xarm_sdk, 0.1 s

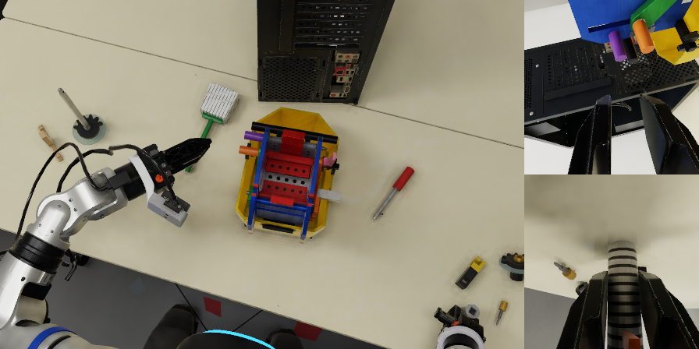R 248 -314 28, 61 -18 -77, 28 96 -1, 21. L 342 143 191, 74 -65 -15, 1 23 -97, 21. Camera 81 -28 942, 31 10 -95, 30 -96 0
right.set_servo_cartesian([248.0, -314.1, 28.3, -179.3, 39.8, 164.4])
right.set_gripper_position(216)
left.set_servo_cartesian([342.4, 142.8, 191.0, -98.5, 9.9, -132.9])
left.set_gripper_position(218)

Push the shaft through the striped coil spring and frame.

right.set_servo_cartesian([248.2, -314.1, 28.3, -179.5, 39.8, 164.2])
right.set_gripper_position(0)
left.set_servo_cartesian([342.4, 142.8, 191.1, -98.5, 9.9, -132.9])
left.set_gripper_position(209)
